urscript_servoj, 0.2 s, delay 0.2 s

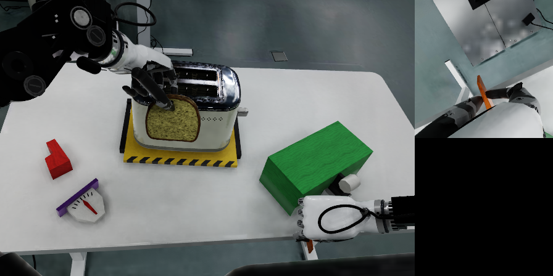R joints 80 -50 -27 123 -129 0 -8, 241 -121 40, -3 0 -100, 48 88 -2, 2, tips 14 139 179, 21 164 203, 3 129 154, -17 138 147, -37 148 142. L joints -96 52 -8 -84 36 -41 25, 417 153 254, -31 -62 -72, 91 2 -41, 3, tips -13 117 196, -22 155 204, -4 124 152, 14 136 145, 32 148 139. Camera -3 196 690, 62 -16 -77, -11 -99 12
servoj([1.3925, -0.8762, -0.4755, 2.1530, -2.2454, -0.0081, -0.1429]) # right
rq_move(249) # right
set_thumb([0.014, 0.139, 0.179]) # right
set_index([0.021, 0.164, 0.203]) # right
set_middle([0.003, 0.129, 0.154]) # right
set_ring([-0.017, 0.138, 0.147]) # right
set_little([-0.037, 0.148, 0.142]) # right
servoj([-1.6709, 0.9117, -0.1386, -1.4740, 0.6286, -0.7142, 0.4444]) # left
rq_move(247) # left
set_thumb([-0.013, 0.117, 0.196]) # left
set_index([-0.022, 0.155, 0.204]) # left
set_middle([-0.004, 0.124, 0.152]) # left
set_ring([0.014, 0.136, 0.145]) # left
set_little([0.032, 0.148, 0.139]) # left

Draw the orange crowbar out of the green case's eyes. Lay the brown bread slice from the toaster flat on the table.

servoj([1.3402, -0.8419, -0.4900, 2.1403, -2.3005, -0.0141, -0.2147]) # right
rq_move(255) # right
set_thumb([0.014, 0.138, 0.179]) # right
servoj([-1.6112, 0.8104, 0.0940, -1.3888, 0.3323, -0.8094, 0.5761]) # left
rq_move(255) # left
